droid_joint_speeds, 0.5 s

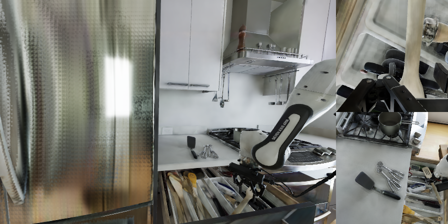R joints -5 -7 33 -165 12 158 88, 315 144 -89, -2 -1 -100, 95 31 -2, 56. Camera -57 720 380, 94 -34 -9, -33 -94 3

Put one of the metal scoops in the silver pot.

[0.10, -0.57, -0.16, 0.19, -0.10, -0.69, -0.34, 0.44]
